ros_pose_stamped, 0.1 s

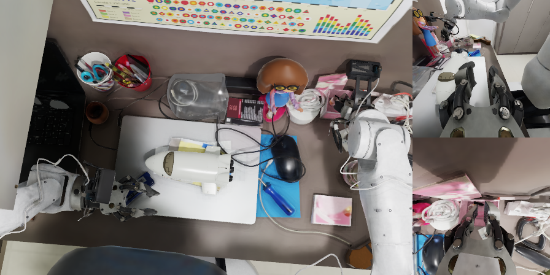R 571 -389 66, 66 -1 -75, -2 -100 0, 14. L 262 63 134, -3 -100 0, -100 3 0, 29. Camera 203 -59 1029, 23 2 -97, 9 -100 0
right_pose: {position: {x: 0.5714, y: -0.3885, z: 0.0655}, orientation: {x: 0.936, y: -0.007, z: 0.352, w: 0.005}}
right_gripper: {position: 0.0142}
left_pose: {position: {x: 0.2616, y: 0.0626, z: 0.1340}, orientation: {x: 0.493, y: -0.509, z: 0.491, w: 0.507}}
left_gripper: {position: 0.0288}

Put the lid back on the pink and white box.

right_pose: {position: {x: 0.5616, y: -0.3885, z: 0.0995}, orientation: {x: 0.932, y: -0.007, z: 0.361, w: 0.004}}
right_gripper: {position: 0.0146}
left_pose: {position: {x: 0.2617, y: 0.0627, z: 0.1340}, orientation: {x: 0.493, y: -0.509, z: 0.491, w: 0.507}}
left_gripper: {position: 0.0305}
